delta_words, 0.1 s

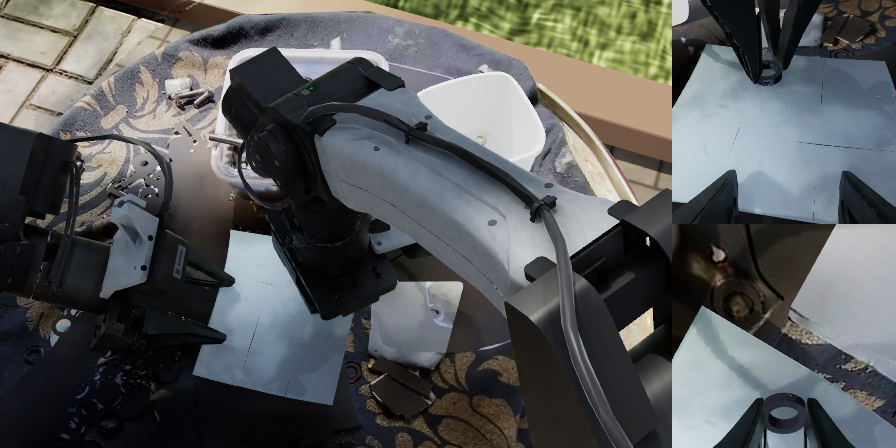R -16 678 335, -4 100 1, 46 3 -89, 21. L -113 682 326, 90 44 -5, -8 5 -100, 49. Camera 699, -1 86 51, 100 1 0

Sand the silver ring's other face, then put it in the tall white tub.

R left 2 up 12 tipaway 1 tipleft 1 close 6 L left 6 down 10 near 5 ccw 1 tipleft 4 open 1
